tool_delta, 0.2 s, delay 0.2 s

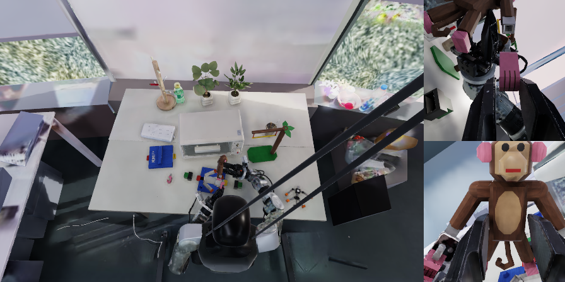R 41 1005 395, -92 -36 14, -5 48 88, 32. L 36 1016 295, 61 -27 75, 16 -88 -45, 16. Camera 1137, -1 88 47, 100 1 0

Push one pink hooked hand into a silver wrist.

R500500500500500500468 L510503493499502499484
